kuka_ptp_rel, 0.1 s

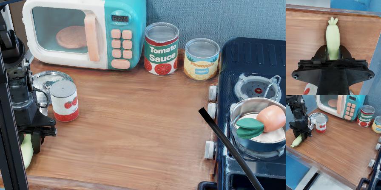R joints 28 20 31 2 35 19, 254 140 17, -1 2 -100, -13 99 2, 21. Camera -208 -164 590, 72 17 -67, 23 -97 0

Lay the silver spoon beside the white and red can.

PTP_REL {A1 0.10, A2 -0.08, A3 0.22, A4 -0.40, A5 -0.42, A6 0.40}
GRIP(38.6)
